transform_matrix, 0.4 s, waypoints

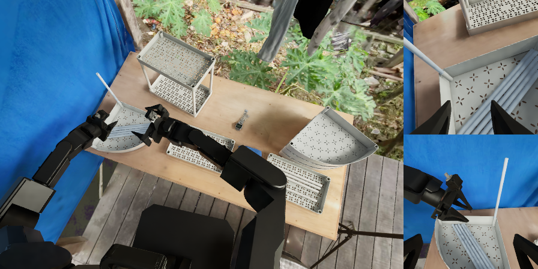R 460 198 268, 20 95 -22, 98 -20 0, 98. L 486 375 139, 78 -21 -59, -42 -87 -25, 42. Camera 191 -90 1026, 33 8 -94, 21 -98 -1
right matrix: 0.042 0.979 0.200 0.460 0.219 -0.204 0.954 0.198 0.975 0.004 -0.223 0.268; gripper: 0.098
left matrix: 0.461 -0.422 0.780 0.486 -0.442 -0.872 -0.211 0.375 0.769 -0.248 -0.589 0.139; gripper: 0.042

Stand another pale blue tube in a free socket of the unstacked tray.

right matrix: 0.041 0.979 0.200 0.460 0.219 -0.204 0.954 0.198 0.975 0.005 -0.222 0.268; gripper: 0.100
left matrix: 0.512 -0.683 0.521 0.469 -0.696 -0.686 -0.214 0.359 0.503 -0.253 -0.826 0.138; gripper: 0.032
